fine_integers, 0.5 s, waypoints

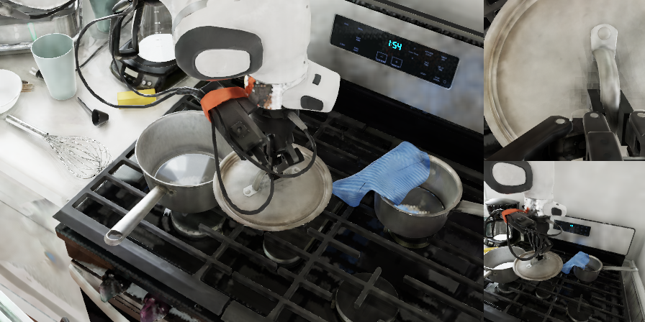R 444 -375 207, 3 -1 -100, 34 94 0, 13. Camera -151 -819 1008, 52 45 -73, 65 -76 0
44410,-37512,20744,5424,30665,-29,1264

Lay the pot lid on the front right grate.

45901,-53283,15980,7314,30527,-12,4
